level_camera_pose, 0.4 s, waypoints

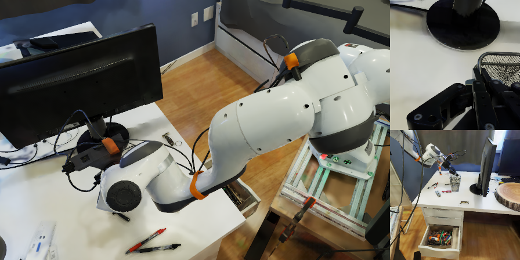R -260 740 460, -34 69 64, 84 -9 54, 5. Camera 877, 0 77 63, 100 0 0
R435685365466569564584491554005

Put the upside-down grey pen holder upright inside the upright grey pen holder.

R435686364465571562584494554000
